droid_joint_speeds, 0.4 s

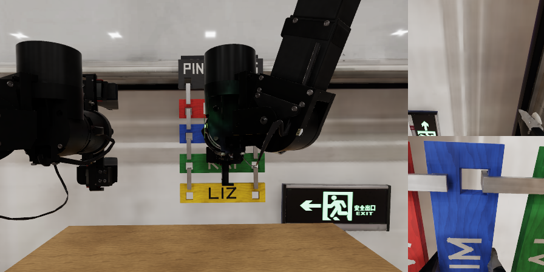R joints 43 122 55 65 44 91, 449 -42 111, 100 -1 -5, -5 -2 -100, 36. L joints -31 111 31 80 -30 -90, 416 151 112, 100 -1 -2, 2 0 100, 87. Camera -34 -12 114, 100 1 -2, 1 -100 -1

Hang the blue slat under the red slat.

[-0.01, 0.04, 0.03, 0.01, -0.01, 0.00, 0.75, 0.00, 0.00, 0.00, 0.00, 0.00, 0.00, 0.01]
